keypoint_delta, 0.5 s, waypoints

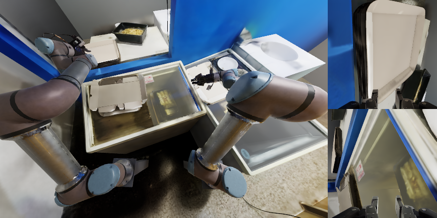R 257 635 609, -85 48 22, 48 87 -7, 30. L -625 463 770, 8 61 78, -26 -75 61, 30. Camera 749, -1 89 46, 100 1 0

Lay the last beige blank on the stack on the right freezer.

R275508542492500426497507446 L500500500499497503501504497
